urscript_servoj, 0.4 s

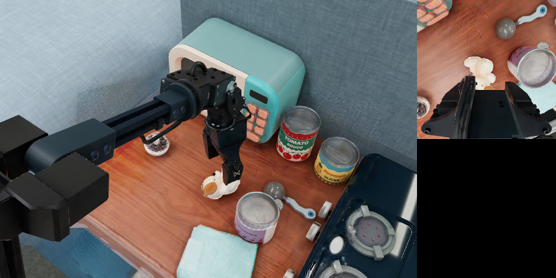R joints 5 16 6 -5 68 31, 350 17 85, -1 -9 -100, -41 -91 9, 50. Camera 67 -192 600, 47 39 -79, 64 -77 0
servoj([0.0801, 0.2807, 0.0978, -0.0789, 1.1809, 0.5372])
rq_move(0)

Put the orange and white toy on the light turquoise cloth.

servoj([0.0795, 0.2910, 0.1006, -0.0740, 1.1784, 0.5351])
